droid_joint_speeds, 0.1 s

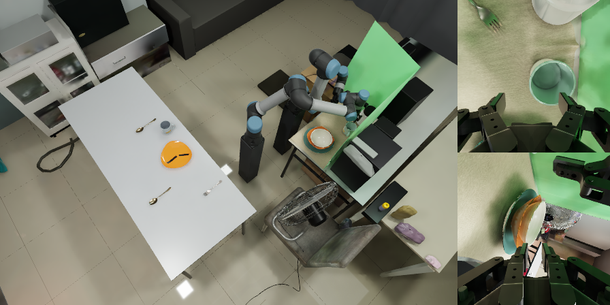R joints -92 -91 -133 -114 -299 62, -257 -369 158, -46 82 -34, -41 14 90, 20. L joints 48 -50 66 -107 -92 -42, -413 -396 150, -3 0 -100, -100 0 3, 70. Camera -797 1162 2086, 35 -29 -89, -64 -77 -1

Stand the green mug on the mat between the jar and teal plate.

[0.00, 0.00, 0.00, 0.00, 0.00, 0.00, 0.77, 0.00, 0.00, 0.00, 0.00, 0.00, 0.00, 0.18]
